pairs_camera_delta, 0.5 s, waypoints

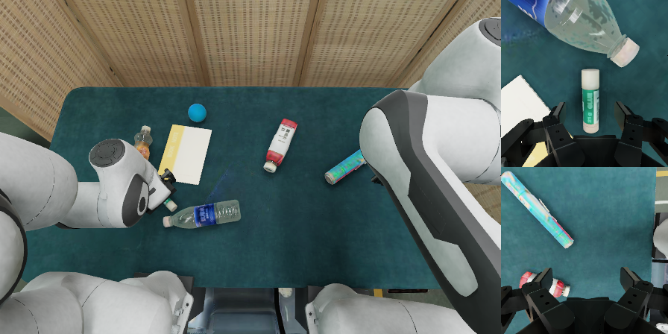R 270 -15 580, -1 37 93, -10 92 -37, 85. L -277 88 836, 2 36 93, -69 68 -25, 62. Camera 856, -1 -37 -93

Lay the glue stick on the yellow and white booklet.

L: position x=+1 y=+12 z=+22 rotation rx=-0.4 ry=-0.2 rz=-0.4 grip=+1
